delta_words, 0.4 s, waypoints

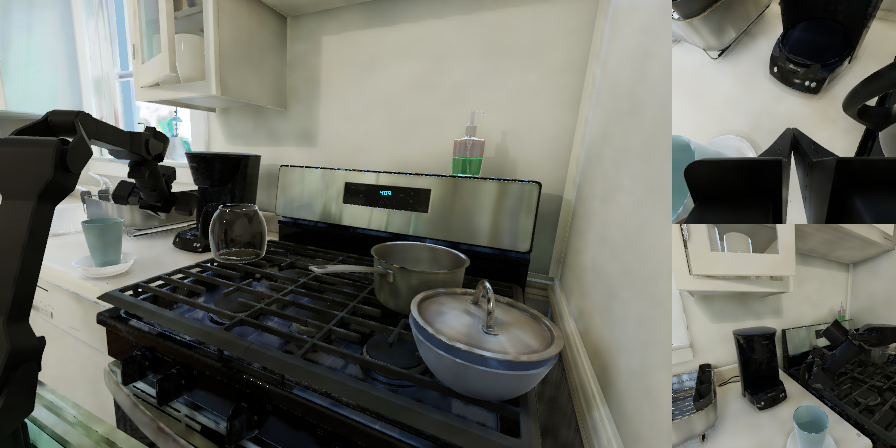R -449 173 846, -16 72 67, 99 16 7, 0. Camera 319, 1 21 98, 100 -4 0

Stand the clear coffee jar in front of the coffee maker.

R right 48 up 6 away 3 tipaway 11 cw 25 tipright 3
